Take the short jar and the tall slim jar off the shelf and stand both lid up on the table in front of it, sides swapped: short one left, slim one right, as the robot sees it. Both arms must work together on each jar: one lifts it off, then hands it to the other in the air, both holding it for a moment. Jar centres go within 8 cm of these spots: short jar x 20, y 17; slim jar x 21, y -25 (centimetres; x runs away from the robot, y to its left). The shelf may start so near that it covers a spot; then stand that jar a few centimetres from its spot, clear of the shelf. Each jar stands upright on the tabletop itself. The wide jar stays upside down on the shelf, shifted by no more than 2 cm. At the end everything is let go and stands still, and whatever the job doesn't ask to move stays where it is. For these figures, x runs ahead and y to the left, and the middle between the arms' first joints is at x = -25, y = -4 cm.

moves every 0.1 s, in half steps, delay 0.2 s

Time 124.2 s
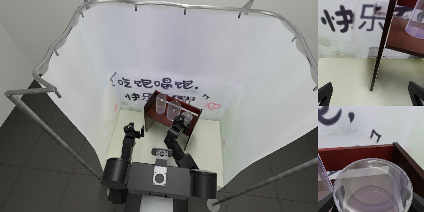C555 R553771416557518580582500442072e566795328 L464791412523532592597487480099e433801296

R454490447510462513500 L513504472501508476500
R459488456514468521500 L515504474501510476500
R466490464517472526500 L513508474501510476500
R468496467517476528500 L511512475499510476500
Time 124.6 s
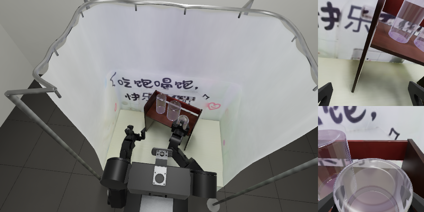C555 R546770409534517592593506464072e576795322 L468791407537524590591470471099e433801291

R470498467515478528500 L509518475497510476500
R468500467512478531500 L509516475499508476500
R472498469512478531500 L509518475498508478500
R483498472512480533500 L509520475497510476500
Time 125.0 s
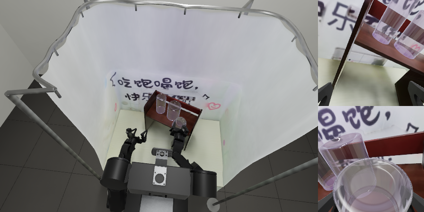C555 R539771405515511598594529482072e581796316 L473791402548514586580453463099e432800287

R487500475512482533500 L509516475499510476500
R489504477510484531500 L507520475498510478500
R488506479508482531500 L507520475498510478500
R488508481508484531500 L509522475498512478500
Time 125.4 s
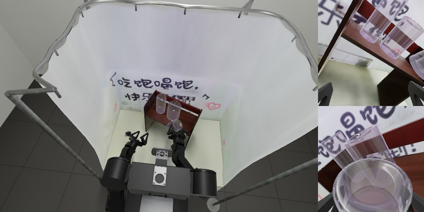C555 R533772401496504600586551502072e582798305 L477791397557502582566439456099e432799283

R488510485505484530500 L511522473498512478500
R485518488501482530500 L513524472498512480500
R489526491501486530500 L515522472498512478500
R489532491500488532500e485506459 L515522472498512478500
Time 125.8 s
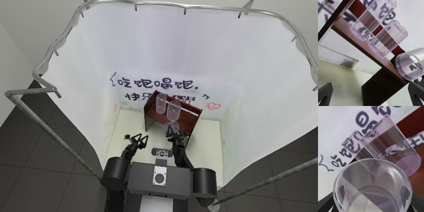C555 R527772398480494598570569518072e582798296 L478792393562490578550429451099e430798281

R483538492496488533500 L515522472497514476500
R481536496496494535500 L515522472495514476500
R477532497498496536500 L515524474496514478500
R475536495496498539500 L519518474498514478500
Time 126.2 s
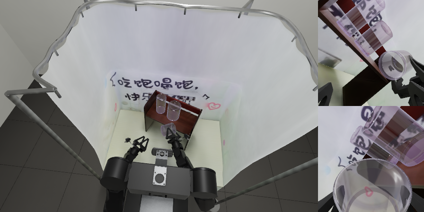C555 R524775397472487595551582526072e582798290 L481793388565478572533422446099e430798280

R477540495496498539500 L521520475498512478500
R475540497496498539500 L524516479500512480500
R478540499496498535500 L526514483498510482500
R484532498494500521500 L521508492499506490500
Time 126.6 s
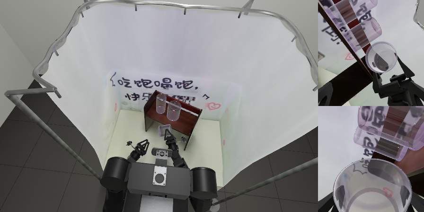C555 R518779396473476593522593530072e575801287 L485796382566465566512418444099e429798281

R486530498493502511500e468506486 L514500500
R485520496497500512500 L511496505500502498500
R486520498497500512500 L511494505
R488522497497500508500 L512494503
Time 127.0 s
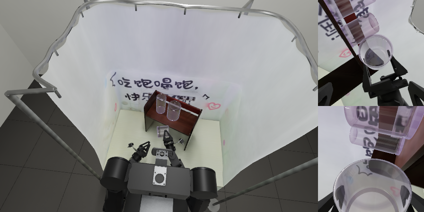C555 R515783396475474593508595529072e570802287 L487797380567462564505417445099e429798282

R488518497497500508500 L510492503502500496500
R483516496497500510500 L513492505
R483514496499500510500 L515494504
R485512496499500506500 L512494503
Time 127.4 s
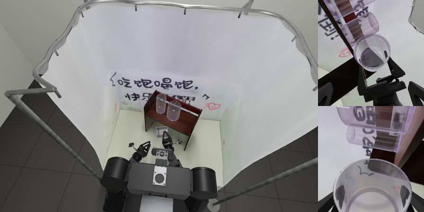C555 R514786396477472593503596529072e567802287 L488797380567461564505417445099e429798283

R489510495 L508494503
R491502495 L508494501
R491502495 L508494501
R491500495 L508494501
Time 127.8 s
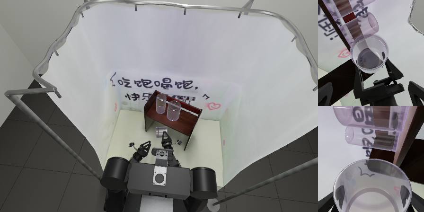C555 R513787397478472593501596529072e566802287 L489797380567461564504417445099e430798283

R491500495 L506494501
R491502495 L504496502
R493502495
R496502496
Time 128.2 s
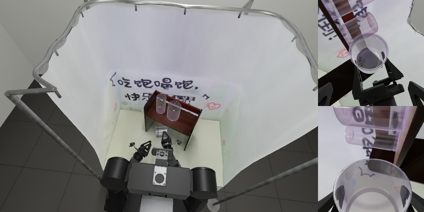C555 R513787396478472593501596529072e565802287 L490797380566460563503417444099e431799283

hold
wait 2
L514492517500502498500
L528482533
L541472546
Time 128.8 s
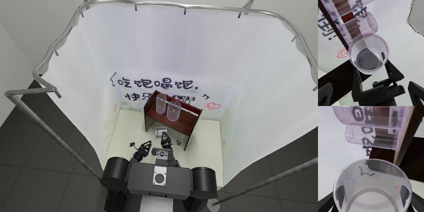C555 R512788396478472593500596529072e565803286 L490796381566460563503417445099e432799284

L539472542
L534478530
L525482523
L522484518
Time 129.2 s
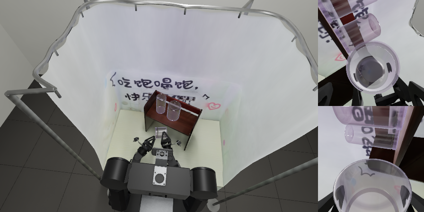C555 R512788396478472593500596529072e565803286 L497793390566460564502416445099e436801291

L520484516
L515484512
L511488507e494500517
L509490505e490500515
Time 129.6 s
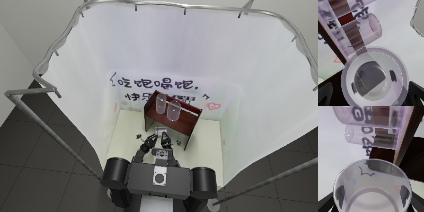C555 R512788396478472593500596529072e565803286 L501790394566460564502416445099e440802295

L511494505
L505492509
L505492509
L505494507
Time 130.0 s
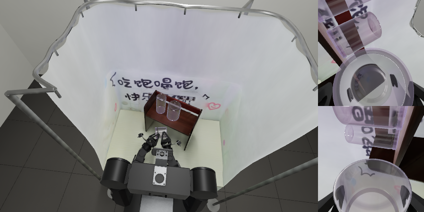C555 R512788396478472593500596529072e565803286 L504789395566459563501416445099e440803297

L502496502502502502467
L500498500502502500467e489498507
L498502500500500500481
L500502498500500502487
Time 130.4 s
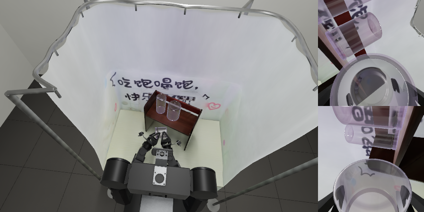C555 R512788396478472594500596529072e565803286 L505787397566459563501417445082e441803299

L500500498500502502487
L498502498500502502487
hold
hold
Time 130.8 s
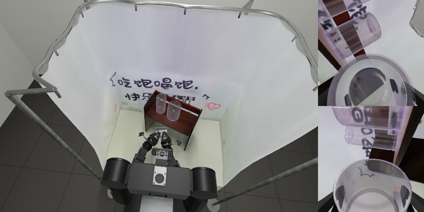C555 R512788396479472594500596528072e565803286 L506787397566459563501417445080e441803299

hold
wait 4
R500500500498500500529
R500500500498500500529
R502498500500500502518
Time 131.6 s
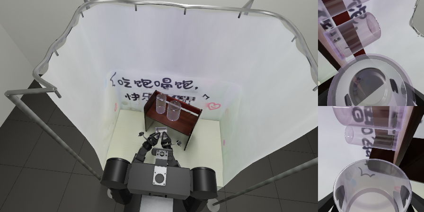C555 R512788396478472594500596529077e565803286 L506787397566459563501417445080e440803299

hold
hold
hold
hold
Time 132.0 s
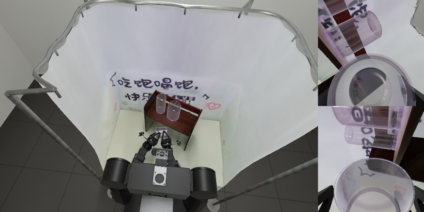C555 R512788396478472594500596528100e565802285 L506788396567460562501417445080e439803299

R506504481 L483510494
R510510465 L470520485
R518518444500498498500 L455540493493494513490
R527522435501498494500 L446562502487490526490
R521514457501500494500 L460540501492494519490
R522502465513496488500 L463528510492492521490
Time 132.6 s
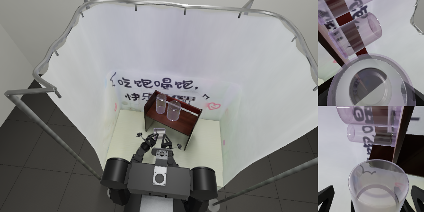C555 R514790388478472593498596528100e567801280 L501791395568463563505417445080e436802298

R528498465524492481500 L468526518491490529490
R542520463519490474500 L460526519490488533490
R543534467515492472500 L456526521490488535490
R541528475512496479500e543482487 L462522520492488533490
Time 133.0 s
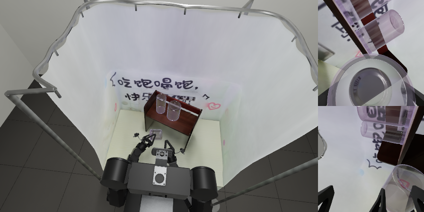C555 R517788379471462588503591540100e574799274 L495800399569482570525415453080e432801296

R543524485506498485500 L464522522492488533490
R530520495503500490500 L464524524492490533490
R520518502499502492500 L463522526492490533490
R513514505497502494500 L463524526492488533490
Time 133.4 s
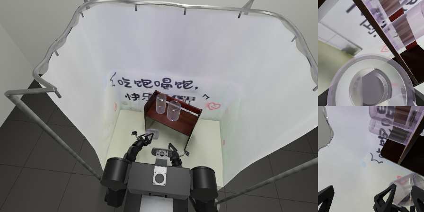C555 R523790374464457583510587549100e582796273 L488808403565507575550421464080e429800295

R510512503 L465516530493488531490
R510510503 L467516530494490533490
R512510503 L469520528492490533490
R508510501 L471520525491490531490
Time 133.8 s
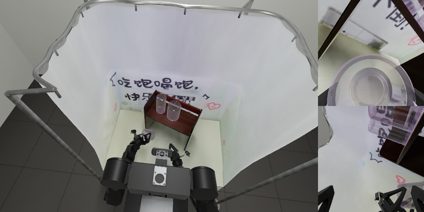C555 R524791374464458583511586549100e583796273 L481816408554530579572435476080e427800297

R506508501 L478522523492492533490
R502504500 L478526521492492533490
L476530521491492531490
L476540519489492531490
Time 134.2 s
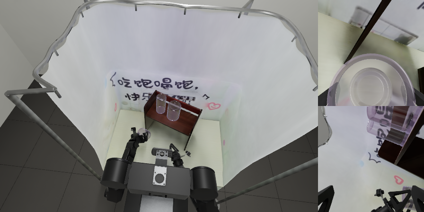C555 R525791374463458583512586549100e584795273 L473823412537548579588454487080e427800302

L476548517486492534490
L479550512486492534490
L483548512488490534490
L489560509487492528490
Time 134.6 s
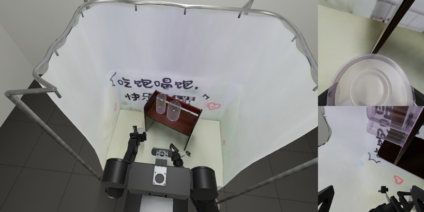C555 R525792374463459583513586549100e584795272 L467830416518562577597478496080e428800308

L497564506490494519490
L502556502492496515490
L514548496493498505490
L516536500
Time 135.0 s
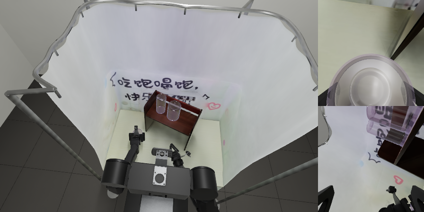C555 R525792374463459583513586549100e584795272 L461840418499568573600498503080e429800313

L514532500
L512528499
L516522498
L516520498
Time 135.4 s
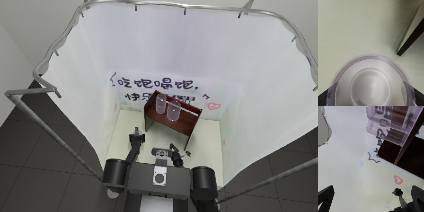C555 R525792374463459583513587549100e584795272 L460847418497569572600501503080e431800315

L516518500
L514518500
L514518500
L514514500
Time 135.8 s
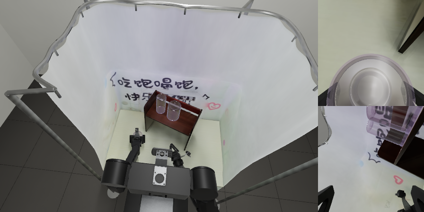C555 R525792374463459583513587549100e584795272 L460850418497569572600501503080e431800315

L516508498
L516508496
L516508496
L514508496
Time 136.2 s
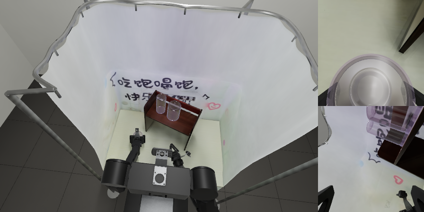C555 R525792374463459583513587549100e584795272 L460851419497569572600501503080e432801316

L514508496
L511506495
L506506495
L502506496
L500506496
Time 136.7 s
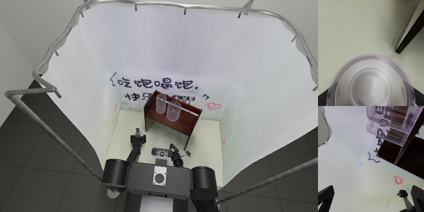C555 R525792374463459583513587549100e584795272 L462851419498569573600500503080e433801316

L500504496
L502504498
hold
L500502498500500500521
L500502498500500500521
L500498502500500500515
L500492504
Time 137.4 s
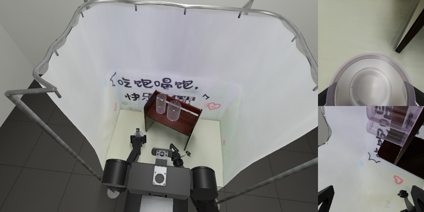C555 R525792374463459583513587549100e584795272 L462852418498569572600500503090e433801316

L500492504
L500492504
L498494502
L500480486
L503462472
L509434459
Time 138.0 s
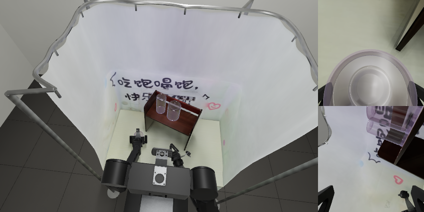C555 R525792374463459583513587549100e584795272 L463852418498570571600500503098e433801315

L516420450
L536394466506504499500
L546382479508504497500
L552376498508504497500
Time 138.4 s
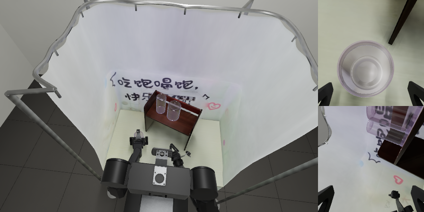C555 R525792374463459583513587549100e584795272 L465841409497572570600500504098e433801308

L561378507508502497500
L567380519509504495500
L564374529513508494500
L552374528522514496496
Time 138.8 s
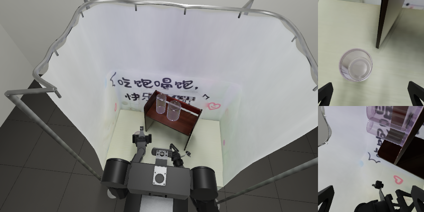C555 R525792374463459583513587549100e584795272 L474821407497572569600501503098e436802309

L549376525525522493500
L543378521525524493494
L535374524528522495500
L531372523528522497500
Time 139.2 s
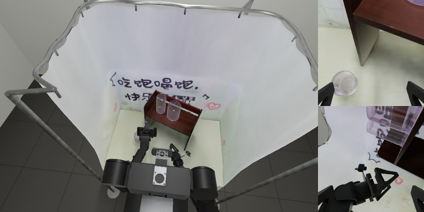C555 R525792374463459583513587549100e584795272 L485798412508563577600497492094e440801319

L527374521528522497500
L519376526528522497500
L520380530528522497500
L517392544528518499500
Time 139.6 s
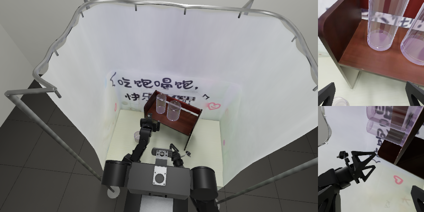C555 R525792374463459583513587549100e584795272 L493774416525549584597495475092e440799330

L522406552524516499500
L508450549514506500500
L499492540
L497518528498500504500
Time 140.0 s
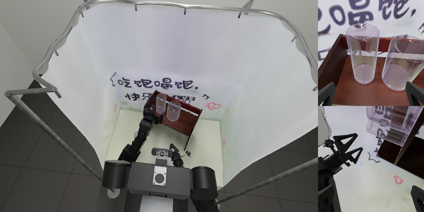C555 R525792374463459583513587549100e584795272 L501753423539532586591498460092e440793344

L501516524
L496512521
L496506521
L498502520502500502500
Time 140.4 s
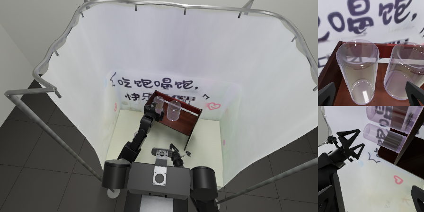C555 R525792374463459583513587549100e584795272 L502754427540532586591499459092e440792347

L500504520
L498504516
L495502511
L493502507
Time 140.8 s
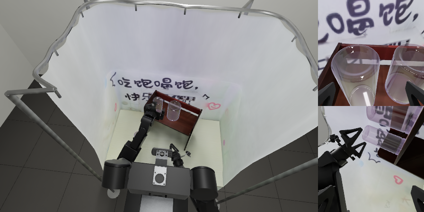C555 R525792374463459583513587549100e584795272 L503754430540531586591499458092e441791348

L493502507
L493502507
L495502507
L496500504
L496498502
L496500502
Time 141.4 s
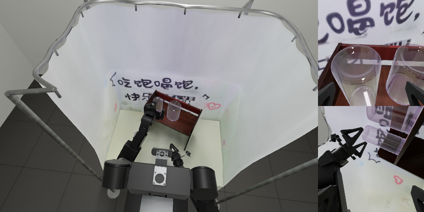C555 R525792374463459583513587549100e584795272 L503755431540531586591500458092e441791349

L496500502
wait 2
L483508508500492500500
L470514516500486500500
L479524527500488500500
L498528534
L508530537
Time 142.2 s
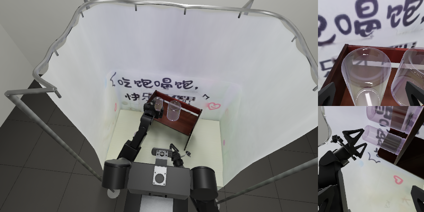C555 R525792374463459583513587549100e584795272 L500754433536529589593499463092e441791349

L514524535
L516512530
L517510524
L517508512498502498464
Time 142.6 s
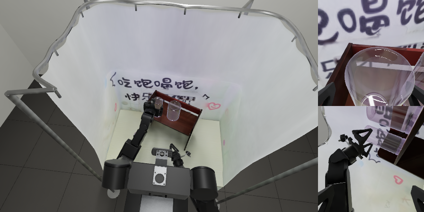C555 R525792374463459583513587549100e584795272 L499760441533530590594501466092e441790350

L514502502498502498464
L512500497498502498478
L512498497500502498492
L510498497500502498492
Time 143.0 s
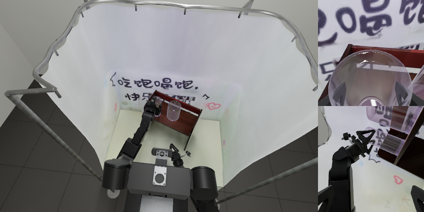C555 R525792374463459583513587549100e584795272 L500761443532531589594501465064e441789352

L510498497500500498492
L507480495
L505462491
L489444475501502490490
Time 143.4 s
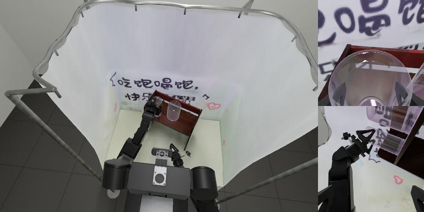C555 R525792374463459583513587549100e584795272 L501761443533532589594501465064e442789352

L479430454502502480490
L474444447502502468490
L476466446502502462490
L474494445494502462490
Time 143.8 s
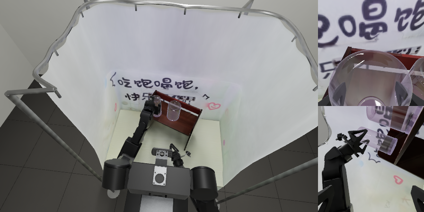C555 R525792374463459583513587549100e584795272 L499752439537531588593491464064e443789352

L476496444493504460490
L474492447498500462490
L478502444496500462490
L486516445496502462490
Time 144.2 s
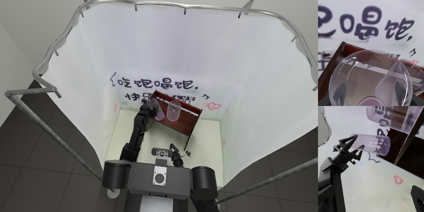C555 R525792374463459583513587549100e584795272 L494750429547523585585464462064e444795342

L486520449496502462490e497524422
L489530453492502463490e493520420
L489534457494500468490
L492540461494500466490
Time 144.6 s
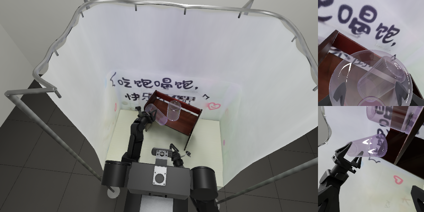C555 R525792374463459583513587549100e584795272 L493753420555511583570439462064e446800327

L499542460492502463490
L502546466490502465490e496506426
L501550470490502465490e484502433
L507558469491504471490
